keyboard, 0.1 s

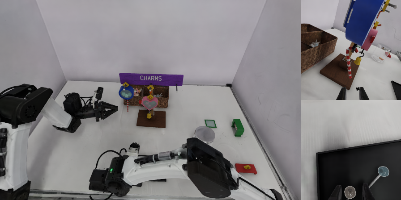R -52 672 332, 14 73 66, 98 -3 -18, 26. L -156 573 576, 97 4 25, 25 -34 -91, 16. Camera 691, 1 67 75, 100 -2 0

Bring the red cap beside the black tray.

R> a1 r9 s5
